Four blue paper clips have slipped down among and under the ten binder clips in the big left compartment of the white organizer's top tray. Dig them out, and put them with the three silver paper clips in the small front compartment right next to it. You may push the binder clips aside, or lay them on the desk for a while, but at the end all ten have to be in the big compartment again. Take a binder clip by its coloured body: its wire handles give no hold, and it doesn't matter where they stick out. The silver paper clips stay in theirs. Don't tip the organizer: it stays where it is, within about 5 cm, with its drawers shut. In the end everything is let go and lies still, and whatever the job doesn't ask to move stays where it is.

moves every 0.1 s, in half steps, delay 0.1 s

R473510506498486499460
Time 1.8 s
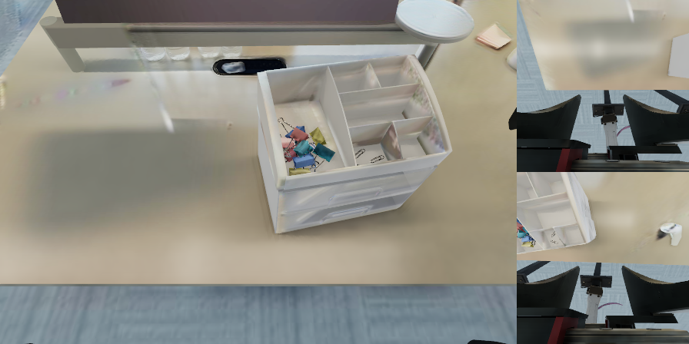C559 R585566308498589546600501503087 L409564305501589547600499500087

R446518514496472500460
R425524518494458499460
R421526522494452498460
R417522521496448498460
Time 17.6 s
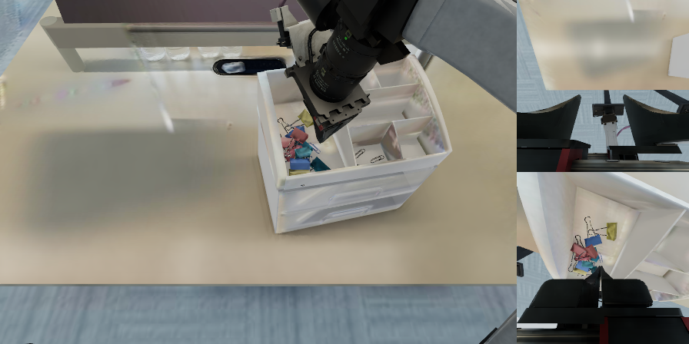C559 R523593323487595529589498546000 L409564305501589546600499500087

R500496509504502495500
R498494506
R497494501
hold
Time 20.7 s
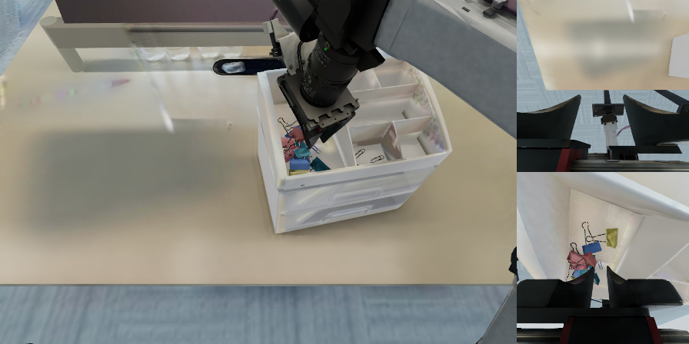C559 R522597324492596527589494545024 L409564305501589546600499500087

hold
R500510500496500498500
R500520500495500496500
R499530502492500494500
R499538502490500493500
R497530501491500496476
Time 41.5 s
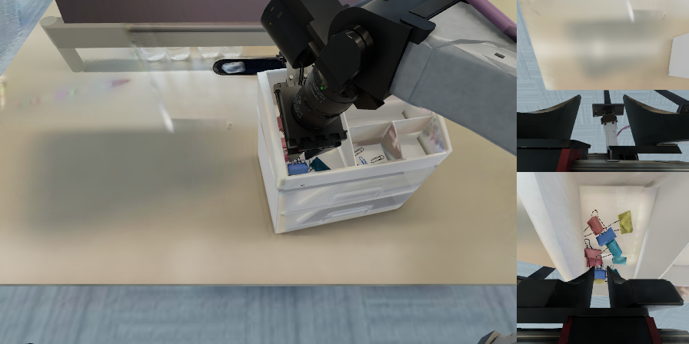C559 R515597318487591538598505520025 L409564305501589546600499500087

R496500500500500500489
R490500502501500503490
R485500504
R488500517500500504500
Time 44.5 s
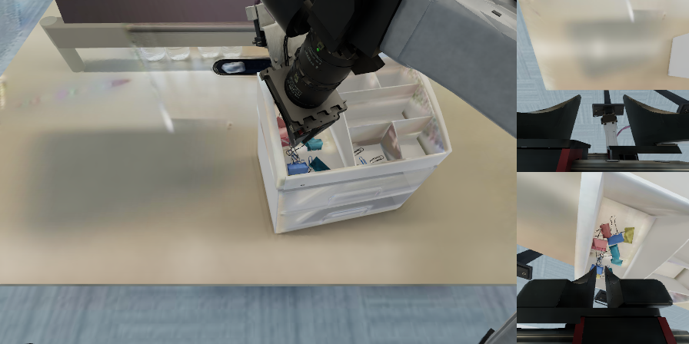C559 R514591320484593534589499545016 L409564305501589546600499500087

R504512495
R504510495
R501504498
hold
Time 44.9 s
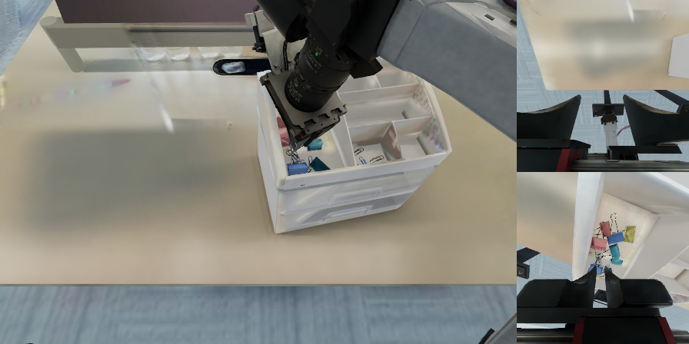C559 R514592319485594532588498547016 L409564305501589546600499500087

hold
hold
R503482499510500511500
R506468496519498521500
R511466490524498526500
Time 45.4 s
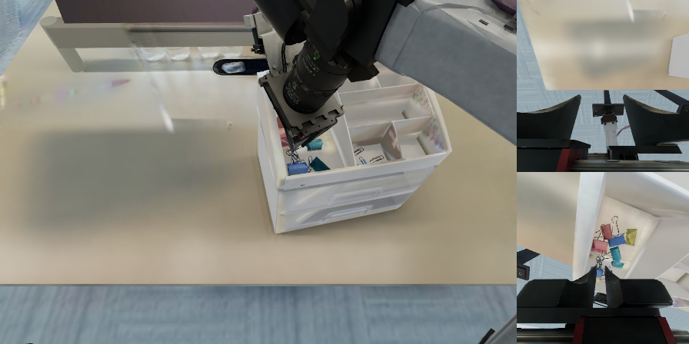C559 R513594320483593533588499547016 L409564305501589546600499500087

R511458490527496527500
R510474491516498518500
R510494491504500506500
R507506499497500501500
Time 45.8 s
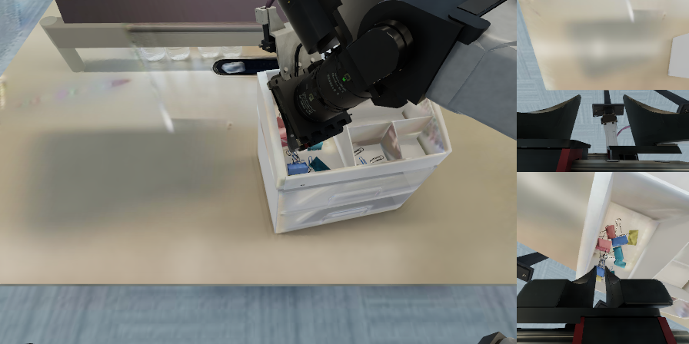C559 R513592318471586542587504550016 L409564305501589546600499500087

R506504502
R502508505498502499500
R504512506
R504512506497502497500
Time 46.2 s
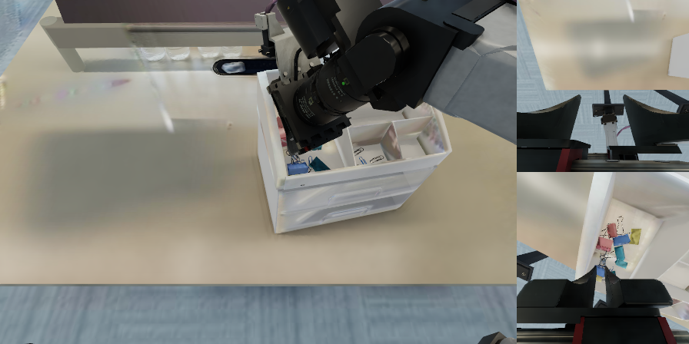C559 R513593318471586541586505550016 L409564305501589546600499500087

R504510506
R505506504
R505502504
R505498504
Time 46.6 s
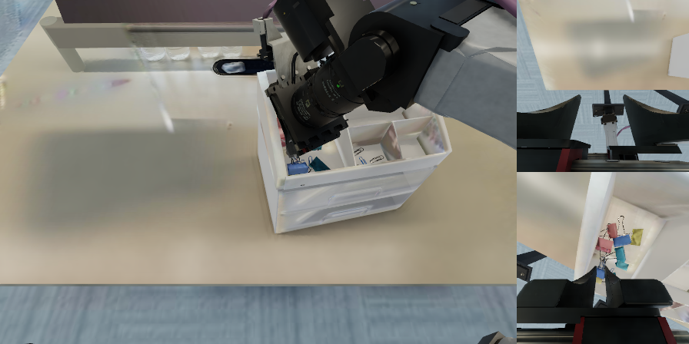C559 R512594318472587540586505550016 L409564305501589546600499500087

R505500504
R505498504
R505498504
R505498504
R503498503
R503496503
R501496503
R501496503
R499496502
R499496502
R498504504
R498514506498500499500
R498524506494500498500
R495532507493500495500
R495534507493500495500
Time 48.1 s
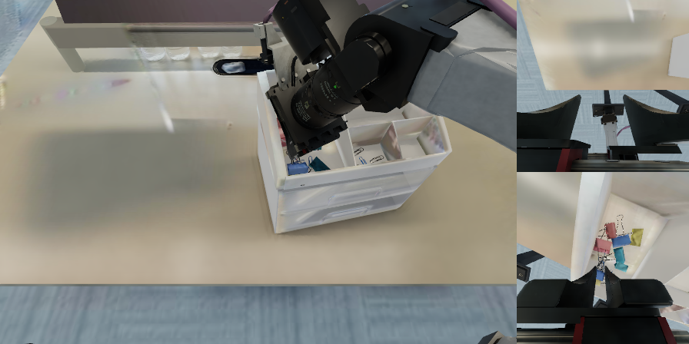C559 R513597319474589538587504550016 L409564305501589546600499500087

R494532504493500495500
R495524502494500498484
R495524502494500498484
R494524499494498498495
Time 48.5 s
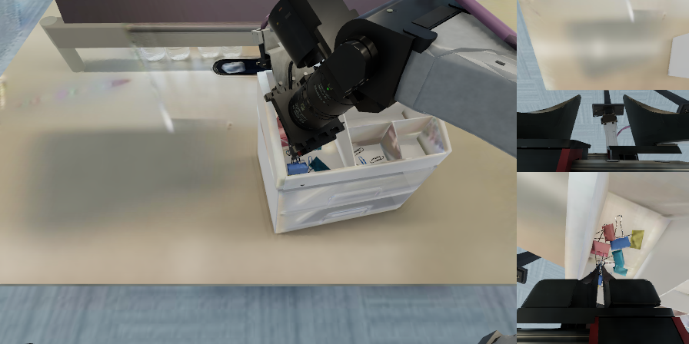C559 R513599320476589538587503549006 L409564305501589546600499500087

R492524499494498498495
R493524497494498498495
R496500494501498503495
R500474491506498507495
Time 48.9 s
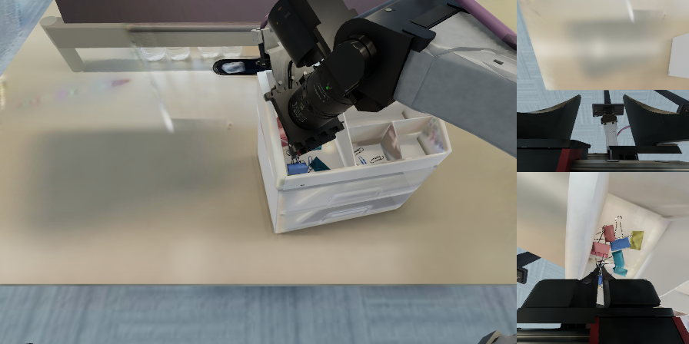C559 R513599320476589538587503549006 L409564305501589546600499500087

R501456487511498509495
R504438486514498513495
R505438485514498513495
R504446486512498512495
R501462487508498508495
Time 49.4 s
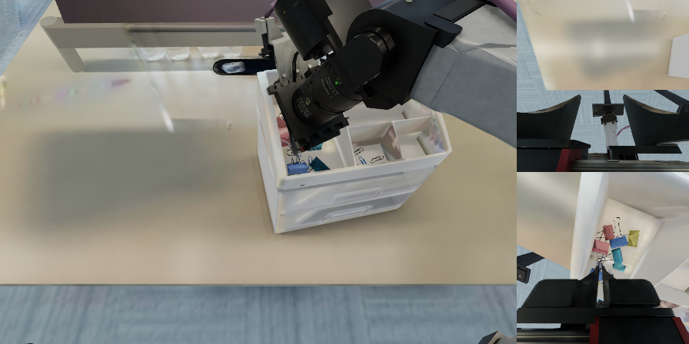C559 R513594320473587541587504549006 L409564305501589546600499500087

R500474489506498507495
R500474489506498507495
R500476489506498507495
R500476489506498507495
R500478489505498504495
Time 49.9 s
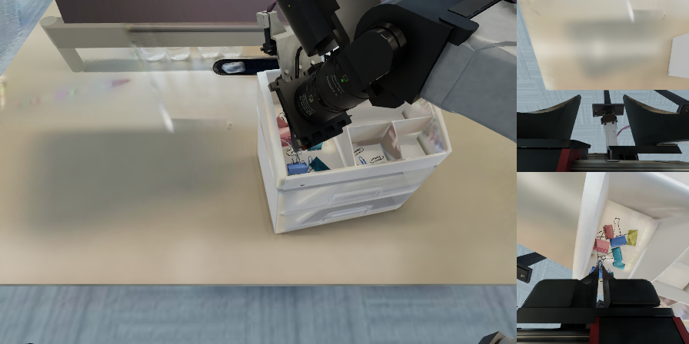C559 R513592319472586542587504549006 L409564305501589546600499500087

R501488492
R500500496
R499506497
R499504497
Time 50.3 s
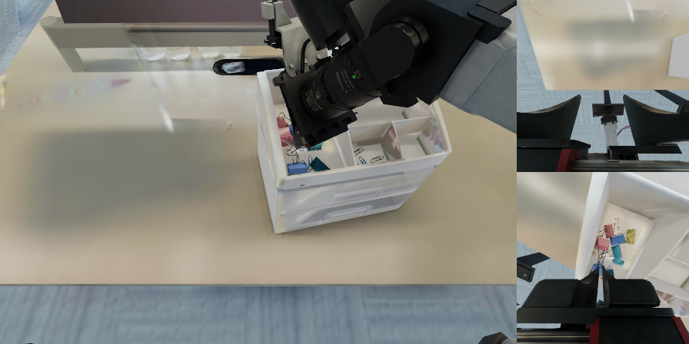C559 R514590319470585544587505550006 L409564305501589546600499500087

hold
hold
R532484496502508501495
R561466494503516499495
R583456494504524500495
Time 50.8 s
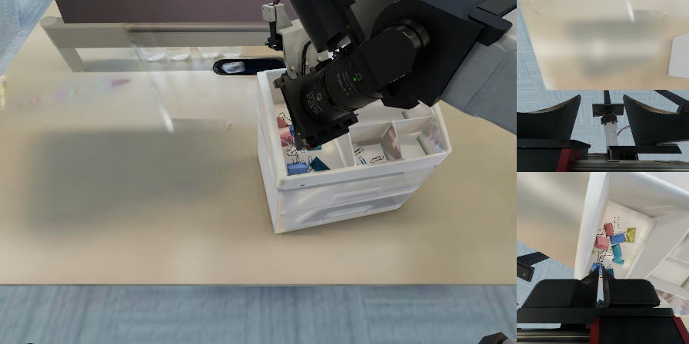C559 R515590317471585543587505549006 L409564305501589546600499500087

R591454500506528501495
R591466502505528498495
R592490503500530496495
R595506506497534492495
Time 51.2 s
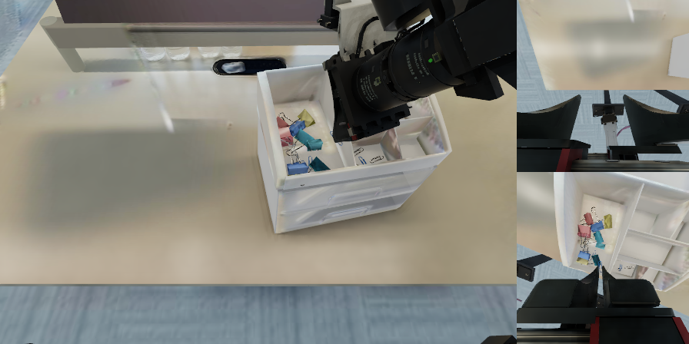C559 R527583316474584548591505541006 L409564305501589546600499500087

R583512505495530491495
R571532507493530491495
R567548507491530492495
R550540506492524492495
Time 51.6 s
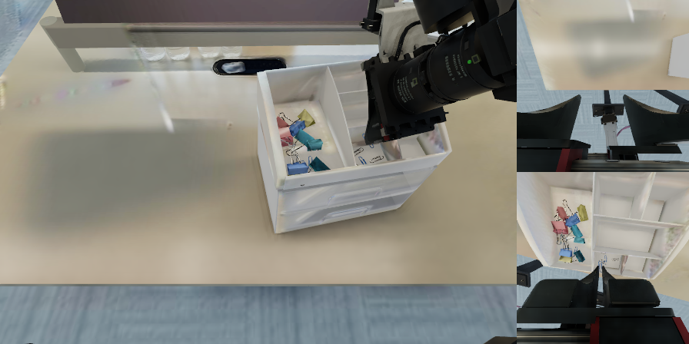C559 R541586316484586548596503527006 L409564305501589546600499500087

R529542513491518492495
R512544518489510491495
R508554521485510489495
R509550519485508489496
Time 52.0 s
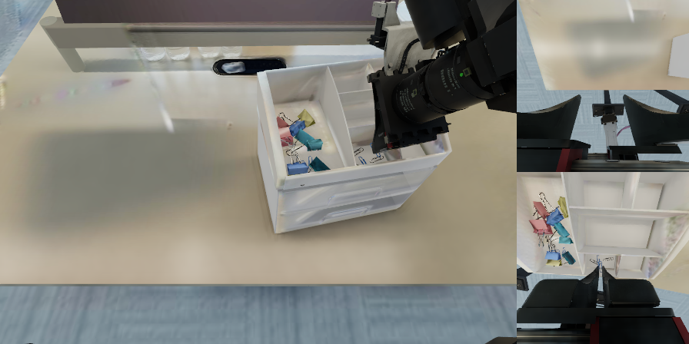C559 R544590316488588546598502521006 L409564305501589546600499500087

R511540516489508491496
R510530513492508492496
R510526513494508493514
R510522513494508493511
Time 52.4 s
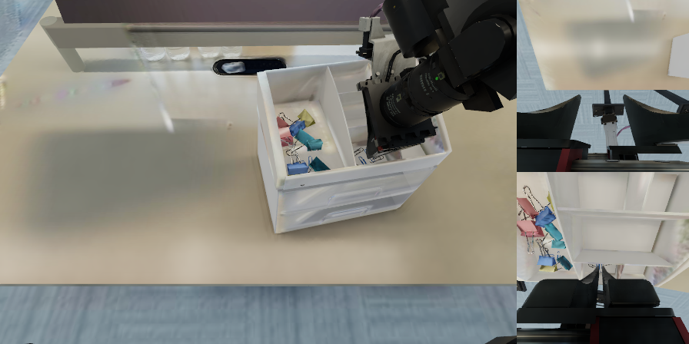C559 R544595317491591540598501521007 L409564305501589546600499500087

R510520511496508494508
R510516511496508494500
R510516511498508495500
R510516511498508495500
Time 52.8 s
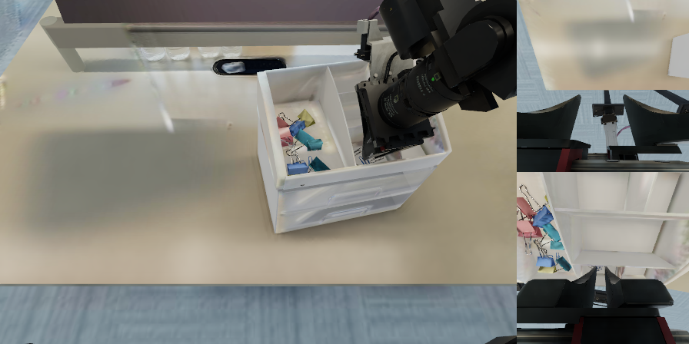C559 R544596318491592539598500521017 L409564305501589546600499500087

R510492507504506500500
R512466498512504503500
R508466497512502503500
R503468497512502503500
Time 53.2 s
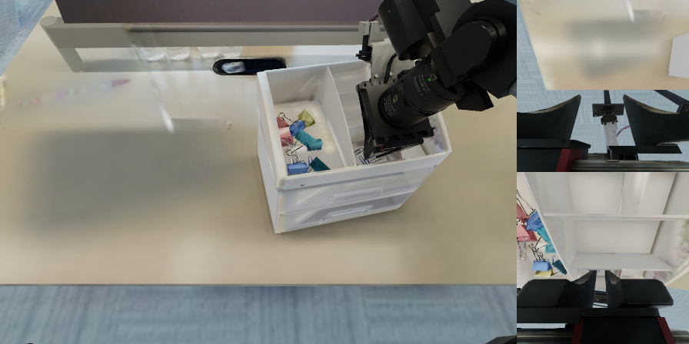C559 R545597318493592540598499519017 L409564305501589546600499500087

R503474497507502503500
R501480498506502502500
R501480498506500502500
R501480498506500502500
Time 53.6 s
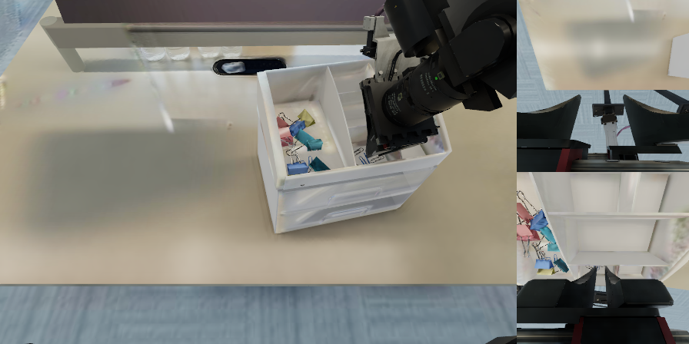C559 R545595318493591541598499518017 L409564305501589546600499500087

R501480498506500502500
R501484498
R500490500
R500496500
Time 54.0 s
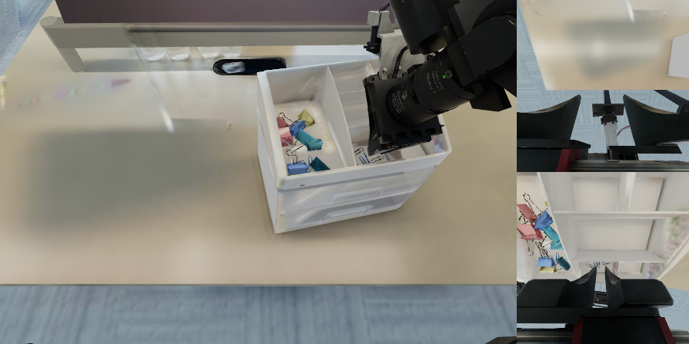C559 R545594318493590543598500518017 L409564305501589546600499500087

hold
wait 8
R476484496496498500500
R453470488491496500500
R427468492490496502484
